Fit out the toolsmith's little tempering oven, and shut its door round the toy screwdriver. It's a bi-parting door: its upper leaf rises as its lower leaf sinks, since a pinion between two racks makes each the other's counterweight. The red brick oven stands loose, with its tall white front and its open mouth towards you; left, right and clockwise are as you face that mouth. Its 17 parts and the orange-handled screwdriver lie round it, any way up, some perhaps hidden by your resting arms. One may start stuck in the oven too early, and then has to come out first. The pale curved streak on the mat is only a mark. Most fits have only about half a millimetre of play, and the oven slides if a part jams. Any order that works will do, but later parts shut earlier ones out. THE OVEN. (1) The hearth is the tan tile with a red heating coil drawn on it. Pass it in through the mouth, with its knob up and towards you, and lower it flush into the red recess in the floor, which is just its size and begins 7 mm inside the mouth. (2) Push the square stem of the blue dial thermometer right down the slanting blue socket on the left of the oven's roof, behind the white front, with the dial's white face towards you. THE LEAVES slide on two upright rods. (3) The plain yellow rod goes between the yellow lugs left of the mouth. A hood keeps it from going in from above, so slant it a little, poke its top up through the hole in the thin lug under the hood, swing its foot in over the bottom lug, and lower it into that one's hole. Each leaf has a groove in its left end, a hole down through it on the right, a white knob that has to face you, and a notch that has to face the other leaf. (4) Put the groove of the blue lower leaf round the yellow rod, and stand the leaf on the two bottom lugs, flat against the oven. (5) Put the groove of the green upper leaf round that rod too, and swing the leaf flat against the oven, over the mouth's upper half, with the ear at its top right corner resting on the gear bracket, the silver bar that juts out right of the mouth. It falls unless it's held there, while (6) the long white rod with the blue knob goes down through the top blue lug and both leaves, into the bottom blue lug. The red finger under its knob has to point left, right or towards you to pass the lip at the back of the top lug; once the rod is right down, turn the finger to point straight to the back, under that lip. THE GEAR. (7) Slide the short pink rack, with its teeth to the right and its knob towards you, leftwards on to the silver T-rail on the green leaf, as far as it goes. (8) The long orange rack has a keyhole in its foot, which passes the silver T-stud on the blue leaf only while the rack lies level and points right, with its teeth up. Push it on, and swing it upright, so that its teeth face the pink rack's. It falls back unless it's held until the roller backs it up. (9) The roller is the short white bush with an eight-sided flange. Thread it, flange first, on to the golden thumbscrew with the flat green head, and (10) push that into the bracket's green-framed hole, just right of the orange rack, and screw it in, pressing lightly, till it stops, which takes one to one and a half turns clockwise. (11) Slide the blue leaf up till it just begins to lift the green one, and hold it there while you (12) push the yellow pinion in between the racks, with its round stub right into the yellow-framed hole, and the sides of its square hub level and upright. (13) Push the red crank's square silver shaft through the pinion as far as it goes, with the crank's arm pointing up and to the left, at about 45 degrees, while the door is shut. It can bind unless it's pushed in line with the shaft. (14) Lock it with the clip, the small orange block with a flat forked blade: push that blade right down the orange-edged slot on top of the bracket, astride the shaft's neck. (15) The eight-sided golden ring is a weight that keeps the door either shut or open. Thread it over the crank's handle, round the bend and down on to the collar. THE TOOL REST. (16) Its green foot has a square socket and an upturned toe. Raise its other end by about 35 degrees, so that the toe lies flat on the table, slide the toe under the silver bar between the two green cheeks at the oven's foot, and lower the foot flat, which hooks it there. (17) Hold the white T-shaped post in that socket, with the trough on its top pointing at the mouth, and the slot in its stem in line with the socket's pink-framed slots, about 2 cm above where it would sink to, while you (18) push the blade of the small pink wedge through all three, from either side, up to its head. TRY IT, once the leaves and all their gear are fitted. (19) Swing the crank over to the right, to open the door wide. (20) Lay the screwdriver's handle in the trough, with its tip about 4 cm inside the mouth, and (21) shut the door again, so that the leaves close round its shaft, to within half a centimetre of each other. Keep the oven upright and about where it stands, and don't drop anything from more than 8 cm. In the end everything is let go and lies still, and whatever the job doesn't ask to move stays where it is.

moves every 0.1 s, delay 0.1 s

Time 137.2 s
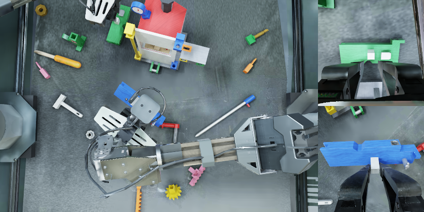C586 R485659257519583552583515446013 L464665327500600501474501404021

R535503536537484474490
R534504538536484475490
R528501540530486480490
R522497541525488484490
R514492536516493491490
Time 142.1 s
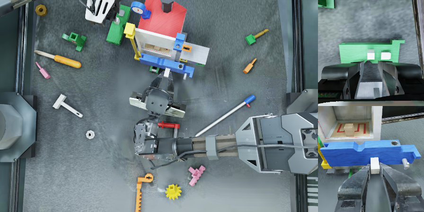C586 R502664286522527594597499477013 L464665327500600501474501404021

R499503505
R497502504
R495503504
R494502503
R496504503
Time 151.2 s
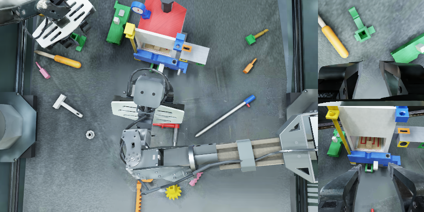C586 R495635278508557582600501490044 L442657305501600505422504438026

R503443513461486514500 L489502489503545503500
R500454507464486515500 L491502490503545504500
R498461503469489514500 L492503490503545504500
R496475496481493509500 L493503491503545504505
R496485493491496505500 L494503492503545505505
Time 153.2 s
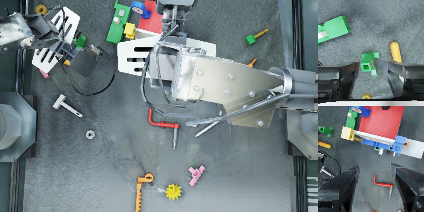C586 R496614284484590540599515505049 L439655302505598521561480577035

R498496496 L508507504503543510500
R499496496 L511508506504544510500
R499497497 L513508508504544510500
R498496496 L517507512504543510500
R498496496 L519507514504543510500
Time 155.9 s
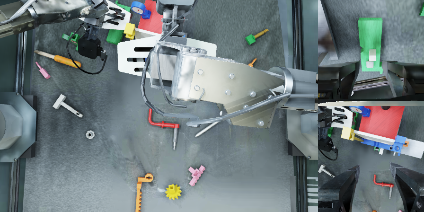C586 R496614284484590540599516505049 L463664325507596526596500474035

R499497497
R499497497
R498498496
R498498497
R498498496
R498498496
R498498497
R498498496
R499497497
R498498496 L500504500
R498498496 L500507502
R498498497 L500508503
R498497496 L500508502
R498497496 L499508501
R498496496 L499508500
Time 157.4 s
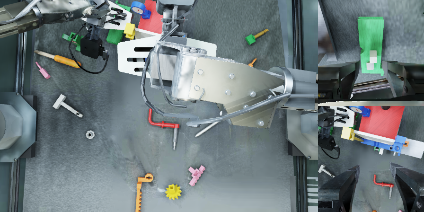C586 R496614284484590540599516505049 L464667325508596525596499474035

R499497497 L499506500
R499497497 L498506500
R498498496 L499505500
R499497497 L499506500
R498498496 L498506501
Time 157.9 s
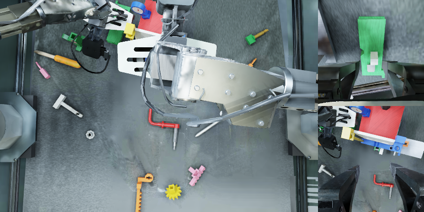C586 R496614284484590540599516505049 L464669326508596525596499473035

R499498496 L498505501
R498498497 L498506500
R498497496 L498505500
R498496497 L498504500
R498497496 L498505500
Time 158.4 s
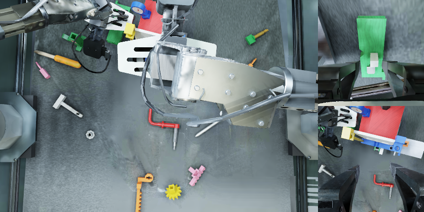C586 R496614284484590540599516505049 L464671327508596526596499473035

R498497496 L498506500
R499497497 L499506500
R498497496 L498506500
R499498497 L498506499
R499497497 L499502500
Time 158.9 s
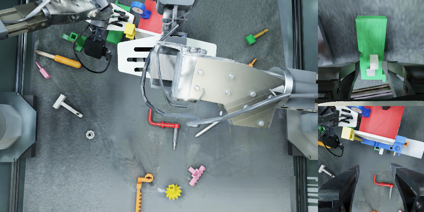C586 R496614284484590540599516505049 L464673327508596525596499473035

R498497496 L498502499
R498498497 L498501499
R498497496 L498501499
R498497496 L498501499
R498498497 L498501499
R498498496 L498502498
R498498497 L498501499
R499498497 L498501498
R499497498 L498501499
R499498498 L498501499
R499498498 L498502498
R499497498 L498501499
R499498498 L498501499
R499498498 L498501499
R499498498 L498502498
R499498498 L498501498
R500499498 L498501499
R500499499 L498501499
L498501499
L498502498
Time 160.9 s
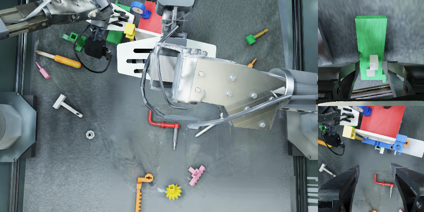C586 R496613283483590540598516506049 L464673327508596526596499473035

L498501498
L498501499
L498501499
L498501498
L498501499
L498501499
L498501499500499501465
L498501499500500501465
L498501498500500501479
L499501498500500500488
L499501498500500500488
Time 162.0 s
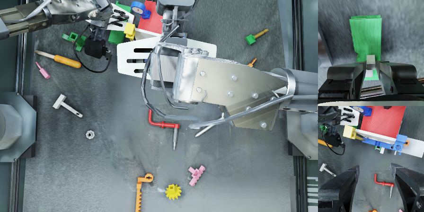C586 R496613283482590540598517506049 L464673327507596526596500473013

L498501498500499500488
L498501497
L498501498
L498501497
L498501497
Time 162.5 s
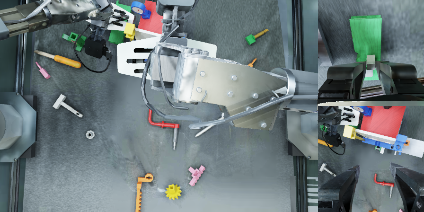C586 R496613283482590540598517506049 L464673328508596526596499473013

L498501497
L497502497
L498502497
L497501498
L498501497
L497502497
L498502497
L498501497
L498502497
L497502497
L497502497
L497502497
L498501497
L498501497
L498502497
L497501497
L497501497
L498502497
L498501497
L498502497
L497502497
L498491496
L498480496
L491469489
L486460483
L473465463
L464474447
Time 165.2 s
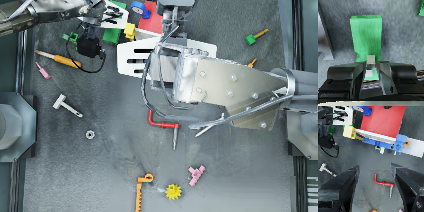C586 R496613283482590540598517506049 L460664324507596526597500475013

L462481435501502501490
L461486431501503501490
L467489429511511505490
L473491429522520509490
L488492435530528513490
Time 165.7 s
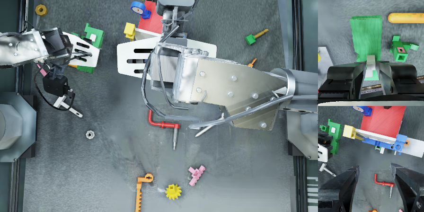C586 R496613283482590540598517506049 L447655297507594533595504469013

L498492444534531514490
L508491457537532515490
L515490465538532515490
L525489472538531515490
L531489476538531514490
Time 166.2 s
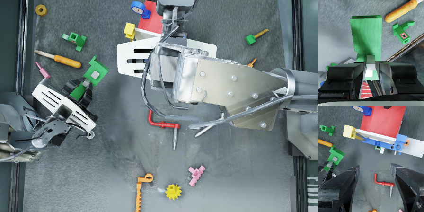C586 R496613283482590540598517506049 L451651274514570570569544443013

L541487482538531513490
L548486485538531512490
L555484489538531512490
L558484492538531513490
L561484498538531512490
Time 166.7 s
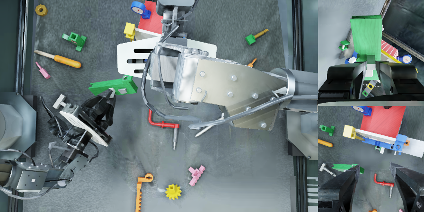C586 R496613283482590540598517506049 L470646267540532586530584455013

L562485505537530512490
L552487514533526510490
L543491518529523509490
L528494519520516506490
L517497520512510504490
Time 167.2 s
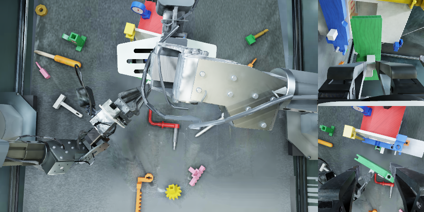C586 R496613283482590540598517506049 L493641273569503573504600492013

L508500511506506503490
L503501503503503502490
L500500497502502501490
L499500497
L499500497
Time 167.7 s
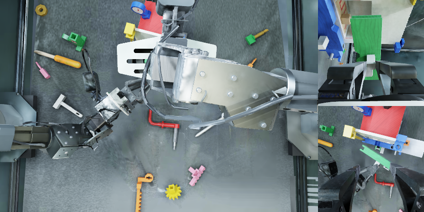C586 R496613283482590540598517506049 L496641278573501569501600498013

L499500497
L499500496
L499500497
L499500497
L499500497
L499500497
L500500497
L499500497
L499501497
L499500498
L499500498
L499500498
L498501498
L498501498
L499500498
L499501499
L498501499
hold
L499501498
L499502499
L499501501
L499501502
L499502503
L498502505501499501490
L499502507
L499502508
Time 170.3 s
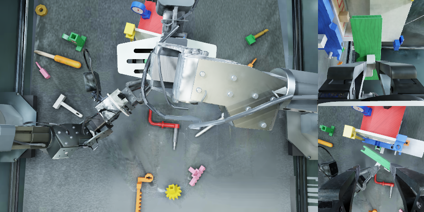C586 R496613283482590540598517506049 L496641278574500568501600499013

L499501507
L499501507
L500501506
L499501507501499500490
L499501508
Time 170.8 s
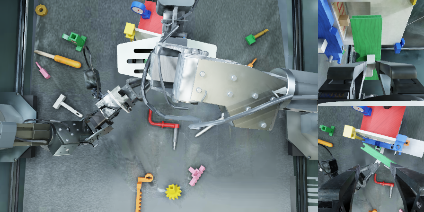C586 R496613283482590540598517506049 L496641280573500568500600500013

L500500507
L500500507
L500500507
L501499507
L501499506500499499490
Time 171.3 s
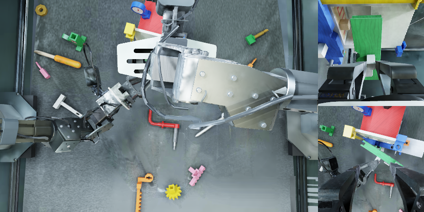C586 R496613283482590540598517506049 L496642282573500568499600501013

L499500506
L498498506500498499490
L498498506
L496498507
L497498506
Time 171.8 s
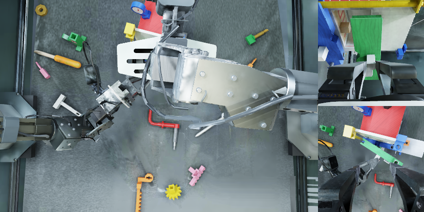C586 R496613283482590540598517506049 L496642283572500569499600501013

L498497505
L498498503
L498498503
L498498503
L498498503
L498499503
L498498503
L497498503
L498499501
L499499501
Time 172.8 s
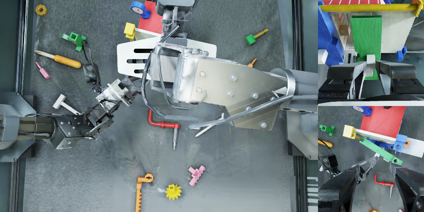C586 R496613283482590540598517506049 L495642284572499570499600502013

L499499501
L499498501
L499498501
L499499501
L499499501
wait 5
L499499500
L498498500
L498499501
L498500502
L498500502
L498500503
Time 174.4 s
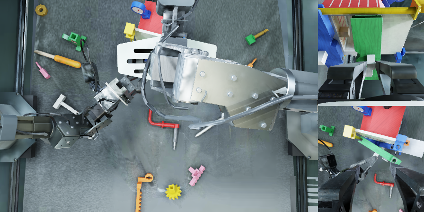C586 R496613283482590540598517506049 L494641284572499570500600501013

L498500502
L498500502500499500490
L498499502
L498500501
L497501501
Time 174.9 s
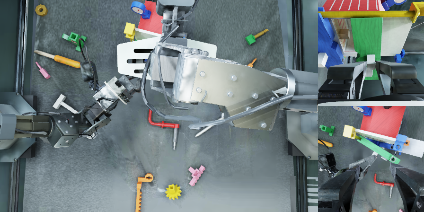C586 R496613283482590540598517506049 L494641285571499570500600502013

L497500502
L497500502
L497499503
L497500502
L498500502
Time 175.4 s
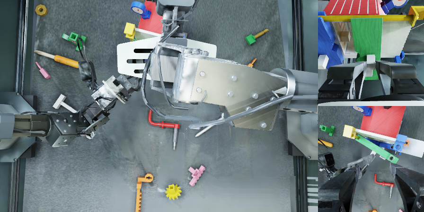C586 R496613283482590540598517506049 L492641286571499570500600501013

L498501501
hold
hold
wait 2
L501499501500497500490
L502500503500495500490
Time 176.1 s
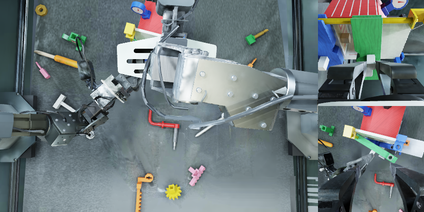C586 R496613283482590540598517506049 L492641286571499570500600501013

L504500503500493500490
L505501504501492500490
L505500504501492500490
L504501504501492500490
L504502504500492501490
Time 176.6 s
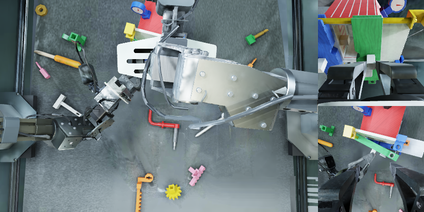C586 R496613283482590540598517506049 L493641287564499577500600501013

L504502504500492501490
L504502504500491501490
L504502504500491500490
L504502504500492500490
L504502504500492500490
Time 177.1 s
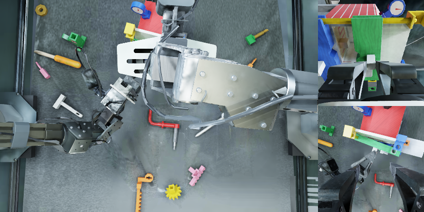C586 R496613283482590540598517506049 L494641288555499583500600501013

L504504504500494501490
L504504503500495501490
L503504502501497501490
L503503501
L502504501
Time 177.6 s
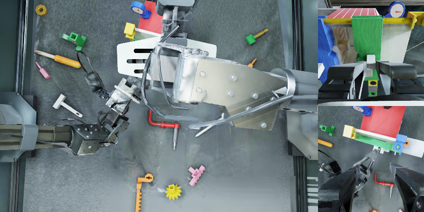C586 R496613283482590540598517506049 L494641289549498587500600502013

L502504500
L502503501
L502502500
L502502500
L502502501
L502502501
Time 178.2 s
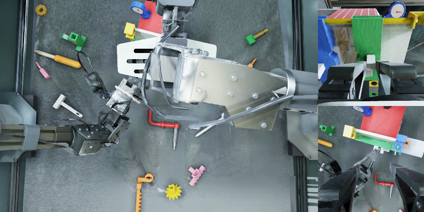C586 R496613283482590540598517506049 L494642290549498587500600502013

L501502501
hold
hold
hold
R511507498499503500500
R522515496497506500500
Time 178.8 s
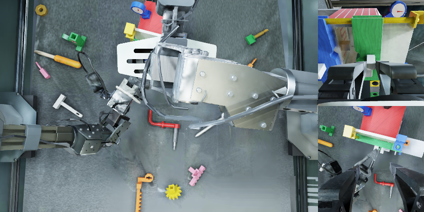C586 R496613283483590540598516506049 L495642290549499587499600502013

R539522492493511501500
R551526491490516502500
R560529491487521502496
R564532493485524502500
R564535492484524501494
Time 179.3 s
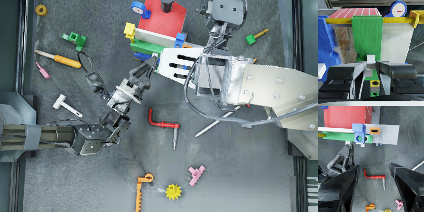C586 R516622279488594531597518483047 L495642290549499587499600502013

R564537492484524501500
R563540491484523501500
R562542491485523501500
R560545491485522500500
R559547491486522500500
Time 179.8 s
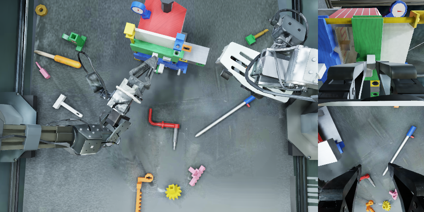C586 R543637275491599512585514448043 L495642290549499587499600502013

R556551490486522500500
R553553490486521500500
R543555491487519500500
R536557491488517500500
R521550492491512499500
